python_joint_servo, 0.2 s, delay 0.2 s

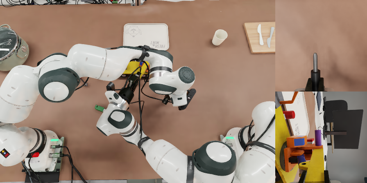R joints -55 -75 120 -89 -18 107 27, 333 12 150, 87 -48 -15, 13 -8 99, 27. L joints -44 56 -41 -79 44 116 32, 239 -149 55, 7 7 -100, -81 59 -1, 12. Camera -86 10 1033, 35 1 -94, -1 -100 -1
right.servo_j([-0.957, -1.305, 2.093, -1.547, -0.311, 1.868, 0.477])
right.gripper.move(0.027)
left.servo_j([-0.762, 0.976, -0.709, -1.382, 0.766, 2.028, 0.553])
left.gripper.move(0.012)

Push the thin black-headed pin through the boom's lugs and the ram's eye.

right.gripper.move(0.000)
left.servo_j([-0.742, 0.949, -0.722, -1.404, 0.742, 2.018, 0.572])
left.gripper.move(0.000)
